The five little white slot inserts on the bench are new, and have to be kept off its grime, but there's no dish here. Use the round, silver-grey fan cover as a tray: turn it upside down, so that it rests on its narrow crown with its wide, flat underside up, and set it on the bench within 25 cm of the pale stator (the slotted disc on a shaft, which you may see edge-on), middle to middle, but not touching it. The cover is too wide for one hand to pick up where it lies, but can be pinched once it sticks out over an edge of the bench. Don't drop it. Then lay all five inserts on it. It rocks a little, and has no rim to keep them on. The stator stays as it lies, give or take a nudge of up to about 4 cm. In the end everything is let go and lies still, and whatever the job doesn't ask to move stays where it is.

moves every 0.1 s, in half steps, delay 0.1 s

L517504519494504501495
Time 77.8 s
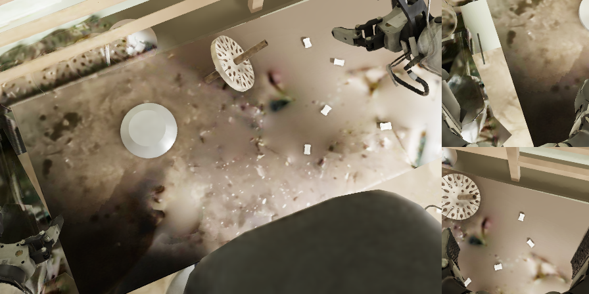C579 R556685346449558564580504560121e627683251 L406712259492560580600501510121e457696150

L532510536487510502495
L557510568481518505487
L570516584475520505490
L583514599475524505484
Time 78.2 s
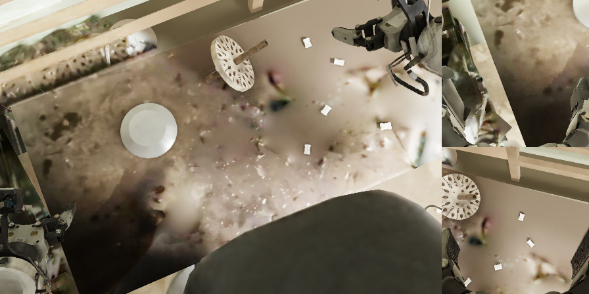C579 R556685346449558564580504560121e627683251 L414715267496570571600504502110e450698158

L583516601475524505489e406504611
L583518601475526505484e408490621
L580522596470526509489
L579524598472524507485
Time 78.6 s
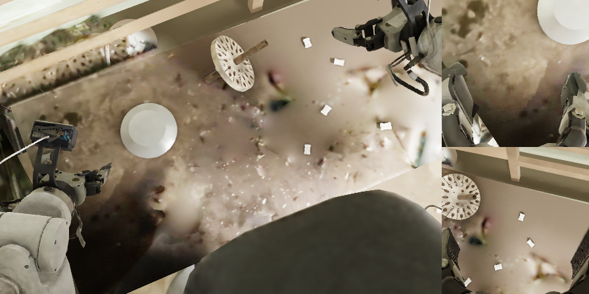C579 R556685346449558564580504560121e627683251 L430720287504583555599505485091e433698181

L577524600474524507490
L570530592472522509488e441422650
L566530592472522511492e484424652
L556532584476520510492
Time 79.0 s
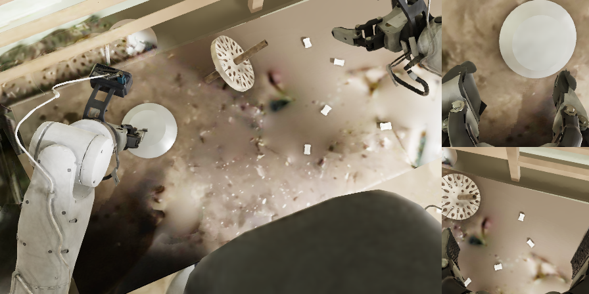C579 R556685346449558564580504560121e627683251 L447727306509593536595504468075e423688209

L557530576479516506495
L546530557481512505500
L540526548485510503500e537448576
L526522535489506502500e522450557
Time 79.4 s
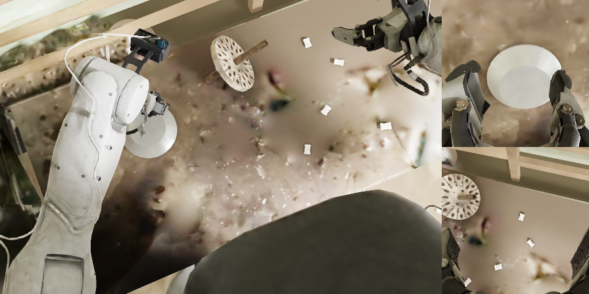C579 R556685346449558564580504560121e627683251 L459734320509597521590501457069e432679231

L511516528493506505500
L506508513
L503502505
hold
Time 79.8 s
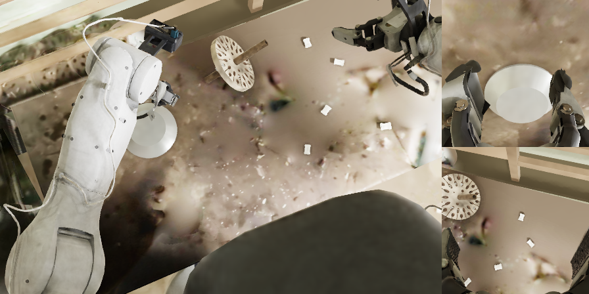C579 R556685346449558564580504560121e627683251 L462736324508598516589501454069e435673239

hold
hold
hold
L502520500
L502540498
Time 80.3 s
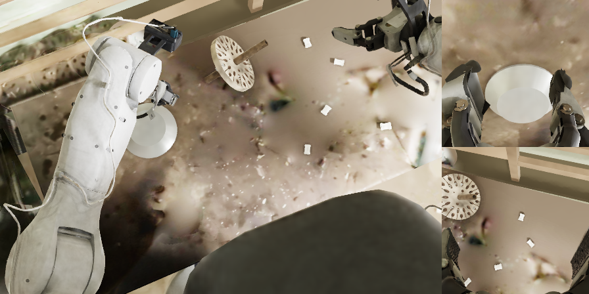C579 R556685346449558564580504560121e627683251 L462737325508598517589501454069e436673239

L496552489
L493552482
L483534470e473508481
L475516459e455504471
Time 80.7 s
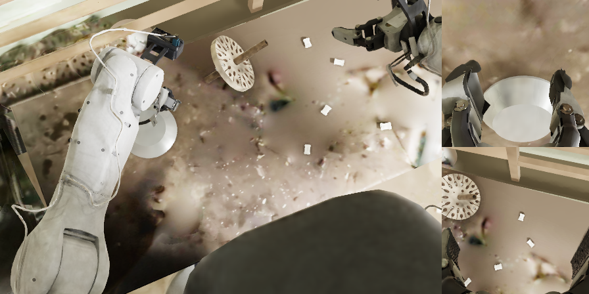C579 R556685346449558564580504560121e627683251 L461745323509598517589500454069e435675237

L462504444499508504500
L461504428500518502500
L456506421500520500500
L452506420498518500500
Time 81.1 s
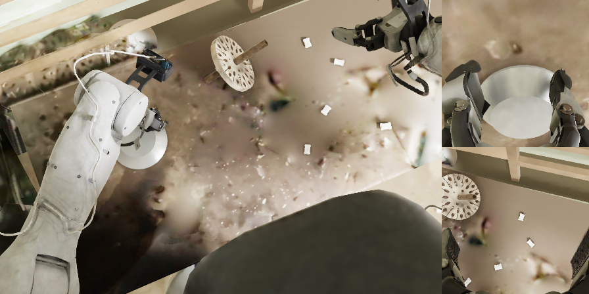C579 R556685346449558564580504560121e627683251 L454745312509598517585501447069e424677227

L448508421498516502500e433484437
L445508423498516502500e432474438
L439508422497518504500
L439508423497518504500
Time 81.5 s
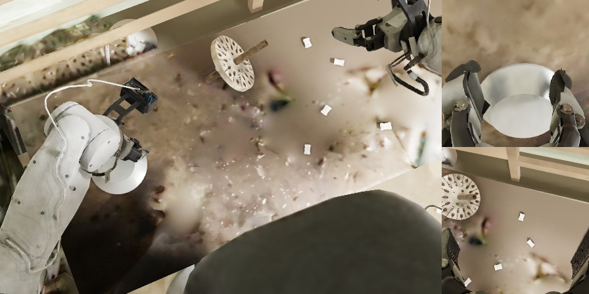C579 R556685346449558564580504560121e627683251 L445745297511598516577501436069e411674214

L440508428498518502500
L438508429498516502500
L434508431498514502500
L433508433498516502500
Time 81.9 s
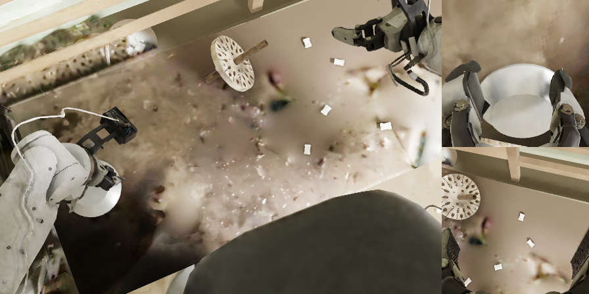C579 R556685346449558564580504560121e627683251 L433745285512598514569502428069e402670203

L500500500500500500500
L500500500500500500500
L526496503503514493500
L486502489
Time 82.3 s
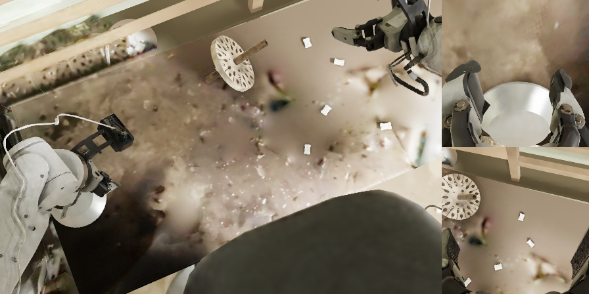C579 R556685346449558564580504560121e627683251 L432745283515598515564501423069e401668200

hold
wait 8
L496500497
L493502497500502502500
L491502496
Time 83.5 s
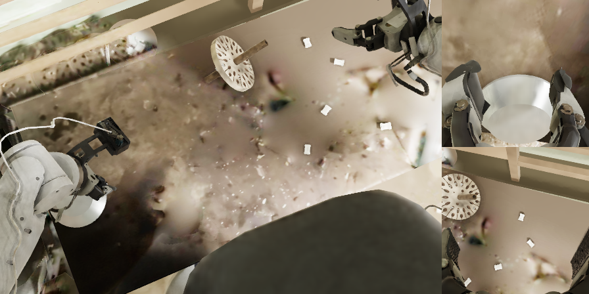C579 R556685346449558564580504560121e627683251 L431745281515598514564501423069e400668199

L491502496500502502500
L491502494
L491502494498502502500
L491502494
